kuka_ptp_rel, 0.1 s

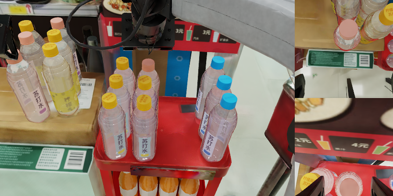R joints 37 102 100 -51 24 29, 407 -8 251, 69 1 -72, 0 -100 -1, 52. L joints 13 78 98 -83 7 12, 281 278 306, 47 -1 -88, 1 -100 1, 98. Camera -85 1 551, 72 -2 -70, -1 -100 1

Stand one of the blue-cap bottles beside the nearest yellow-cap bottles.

R: PTP_REL {A1 -0.80, A2 -2.21, A3 -2.21, A4 -1.01, A5 -0.90, A6 -0.36}
R: GRIP(53.4)
L: GRIP(98.2)
